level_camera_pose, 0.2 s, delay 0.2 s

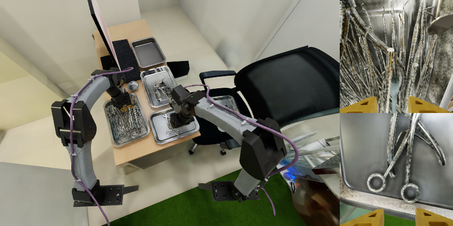R 38 644 259, -27 96 0, 89 25 39, 21. L -235 684 376, 23 97 -9, 91 -18 38, 21. Camera 736, 0 89 45, 100 0 0
R509661315473596500589525539021 L441671344523597491591482538021

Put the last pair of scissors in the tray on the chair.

R509666316473596499589525539021 L440666344523597491591482538021
